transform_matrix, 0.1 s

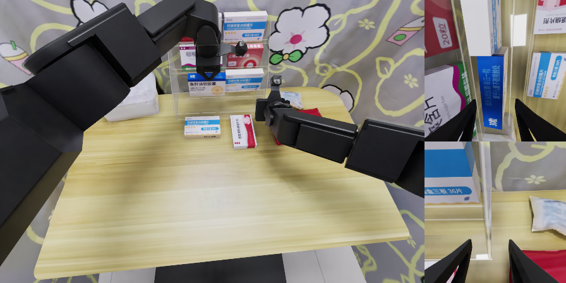R 672 -159 64, 82 2 -58, 2 -100 -1, 44. L 712 37 175, 21 -2 -98, -98 -1 -21, 47. Base. Camera 219 28 577, 51 0 -86, -1 -100 -1
right matrix: 0.579 0.017 0.815 0.672 0.004 -1.000 0.017 -0.159 0.815 -0.006 -0.579 0.064; gripper: 0.044
left matrix: 0.007 -0.977 0.214 0.712 -1.000 -0.011 -0.019 0.037 0.021 -0.214 -0.977 0.175; gripper: 0.047
base: 0.000 0.000 0.000

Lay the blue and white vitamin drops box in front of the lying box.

right matrix: 0.580 0.018 0.814 0.672 0.005 -1.000 0.018 -0.159 0.815 -0.006 -0.580 0.064; gripper: 0.039
left matrix: 0.012 -0.976 0.217 0.714 -1.000 -0.014 -0.009 0.040 0.012 -0.217 -0.976 0.176; gripper: 0.048
